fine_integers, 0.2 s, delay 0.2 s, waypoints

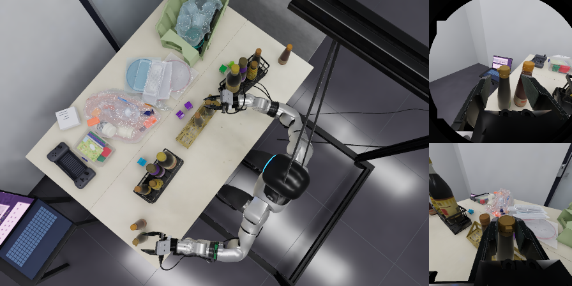R 413 -86 179, 77 63 -5, 63 -77 0, 23. L 257 502 149, 82 56 -5, 57 -82 1, 53. Camera 157 174 1410, 10 -12 -99, -78 -62 0
41344,-8629,17925,-18788,-6656,-17809,2350,25692,50150,14869,-19301,-6084,-18426,5273

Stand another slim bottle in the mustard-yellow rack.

42562,-7129,16112,-18574,-6927,-17718,0,25645,50193,14881,-19266,-6059,-18426,5286
